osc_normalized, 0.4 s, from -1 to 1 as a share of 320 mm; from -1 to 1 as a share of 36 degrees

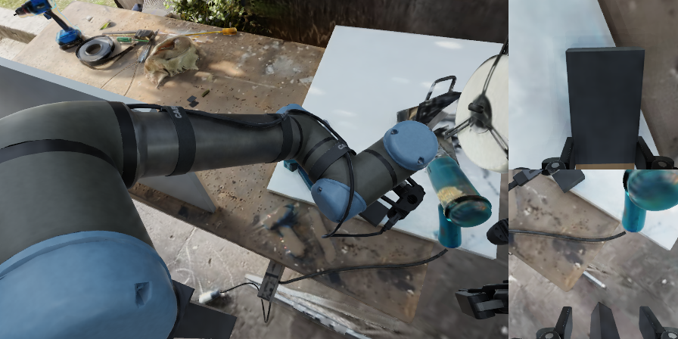R 232 -217 208, 15 9 -98, 51 -86 0, 62. L 411 3 34, 9 19 -98, -91 42 0, 52. Camera 79 0 753, 40 32 -86, 36 -92 -18

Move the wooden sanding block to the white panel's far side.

[0.000, 0.000, 0.000, 0.000, 0.000, 0.000, -0.41, -0.002, 0.017, 0.071, 0.000, 0.000, 0.000, 0.72]
